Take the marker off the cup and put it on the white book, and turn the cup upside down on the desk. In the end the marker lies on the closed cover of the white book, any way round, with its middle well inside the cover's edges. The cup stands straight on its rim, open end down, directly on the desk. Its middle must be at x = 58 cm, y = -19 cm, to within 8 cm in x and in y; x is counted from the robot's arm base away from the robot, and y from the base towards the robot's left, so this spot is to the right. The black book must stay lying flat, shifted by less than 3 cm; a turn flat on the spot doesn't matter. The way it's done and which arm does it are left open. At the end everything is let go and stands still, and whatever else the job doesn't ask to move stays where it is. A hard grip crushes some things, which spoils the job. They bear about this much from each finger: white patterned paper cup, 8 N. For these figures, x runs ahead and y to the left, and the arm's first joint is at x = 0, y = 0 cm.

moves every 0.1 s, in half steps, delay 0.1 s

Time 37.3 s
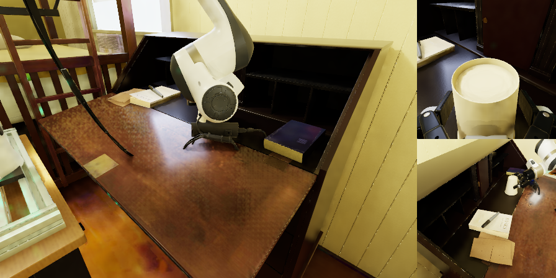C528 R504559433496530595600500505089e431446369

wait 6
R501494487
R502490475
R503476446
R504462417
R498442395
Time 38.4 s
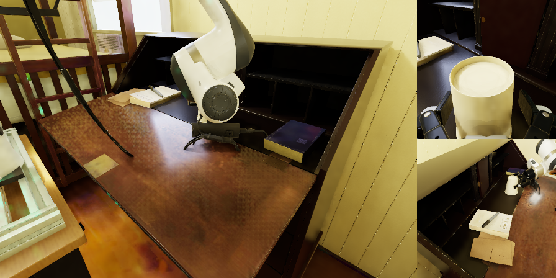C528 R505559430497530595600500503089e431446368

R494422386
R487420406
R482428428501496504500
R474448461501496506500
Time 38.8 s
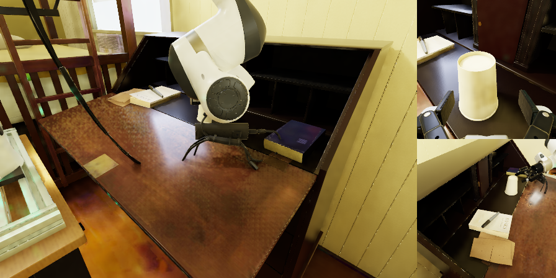C528 R509552415498531595600498503089e429443362

R469466483501494506500
R467480494502494508500
R467486494502494508500
R469486493501496506500
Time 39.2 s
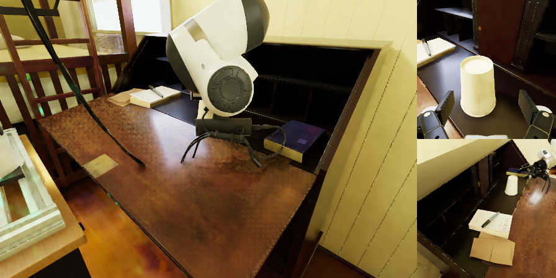C528 R509548413498531595600497503089e428441361

R471486493501496506500
R478484493501496506500
R486486493
R495490495
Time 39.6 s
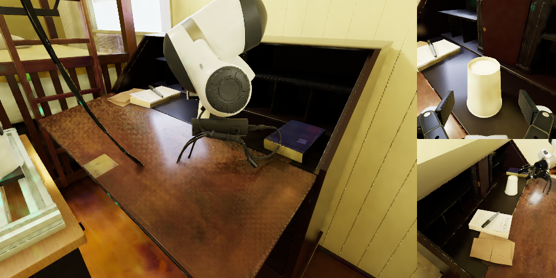C528 R506548412495530595600500505089e427440361

R499496496
hold
hold
hold
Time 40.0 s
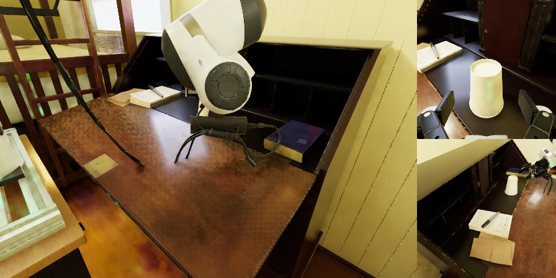C528 R505546412495530595600501505089e426440360

hold
hold
hold
hold
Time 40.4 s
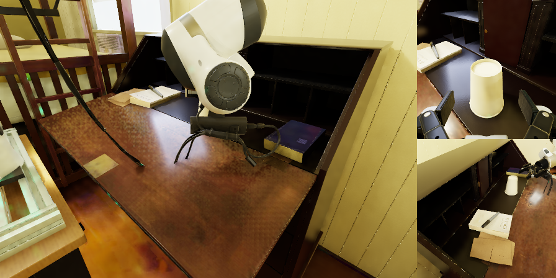C528 R505546412495530595600501505089e426440360

hold
hold
hold
hold
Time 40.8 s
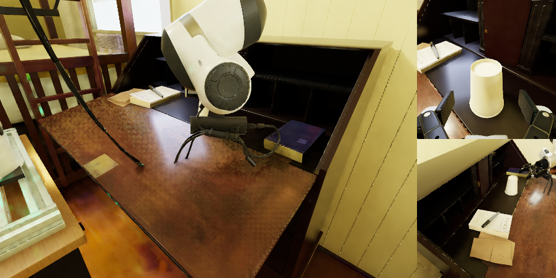C528 R505546412495530595600501505089e426440360

hold
hold
hold
hold
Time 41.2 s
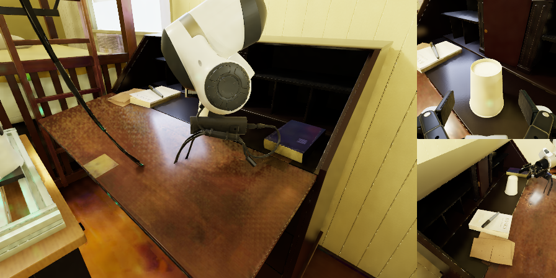C528 R505546412495530595600501505089e426440360

done
